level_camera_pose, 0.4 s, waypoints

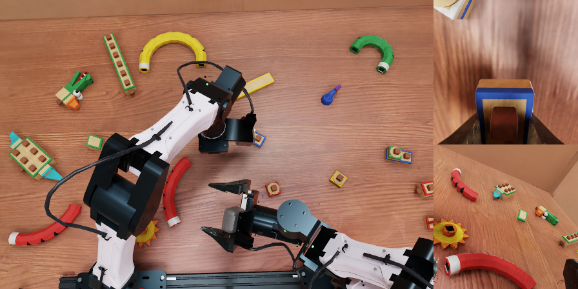R -23 755 134, -95 16 27, 18 -44 88, 91. L -16 853 312, 4 100 0, 3 0 -100, 31. Camera 908, -1 94 34, 100 1 0
R494689283405516527518456588091 L496713328504600500503500400031

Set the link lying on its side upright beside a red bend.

R494689284405517527517456588091 L495721328500600502501502400000
